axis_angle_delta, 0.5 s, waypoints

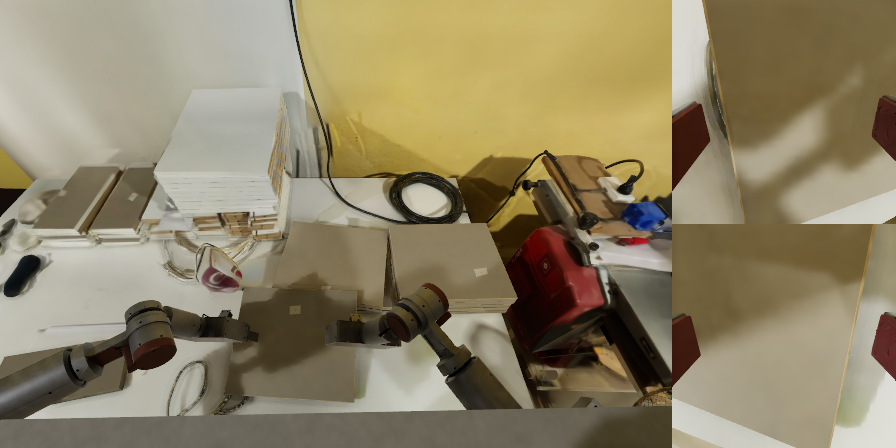R 362 -15 111, 24 32 -91, 2 -94 -33, 84. L 381 263 100, 20 -34 -92, -14 -94 32, 83. Base. Head 0 50. Camera 58 3 935, 65 0 -76, -2 -100 -1

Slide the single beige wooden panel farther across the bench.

right position: 0.8 -0.1 -2.3; rotation: 0.29 0.95 -0.09 2.1
left position: 1.2 -0.2 -2.1; rotation: -0.11 0.95 -0.28 1.9; gripper: 8.4
base: 0.0 0.0 0.0
head: 0.0 -0.1
